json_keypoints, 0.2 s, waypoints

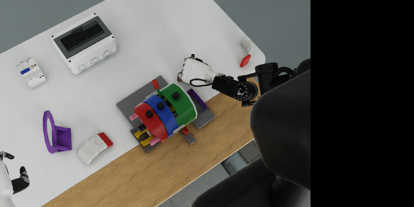R 502 -199 48, 11 -6 -99, 51 86 0, 26, tips -111 115 151, -124 166 165, -106 114 121, -122 112 104, -143 110 95. L 417 409 290, 46 -65 -61, 88 24 41, 29, tips 48 112 187, 51 176 197, 52 125 145, 71 130 131, 93 133 126. Camera 27 244 1173, 36 -22 -91, -52 -85 0
{"right": {"points": [488.6, -191.5, 166.6, 490.2, -218.8, 47.5, 514.0, -179.1, 47.7], "thumb": [-111.0, 114.6, 151.1], "index": [-124.2, 165.6, 165.4], "middle": [-106.3, 114.0, 121.1], "ring": [-122.0, 112.1, 104.1], "little": [-143.3, 110.0, 95.2]}, "left": {"points": [361.3, 486.5, 363.2, 438.0, 414.6, 300.4, 395.1, 403.0, 280.3], "thumb": [48.1, 112.0, 186.6], "index": [51.3, 176.4, 197.3], "middle": [52.4, 124.8, 144.7], "ring": [70.6, 129.6, 131.2], "little": [92.7, 133.1, 125.7]}}

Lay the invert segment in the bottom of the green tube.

{"right": {"points": [488.0, -190.0, 166.8, 488.0, -219.6, 47.6, 514.6, -174.9, 47.8], "thumb": [-110.7, 115.2, 151.0], "index": [-124.1, 164.7, 165.5]}, "left": {"points": [361.0, 486.2, 362.9, 439.1, 414.8, 300.8, 393.6, 402.4, 279.4], "index": [51.3, 175.5, 197.3]}}
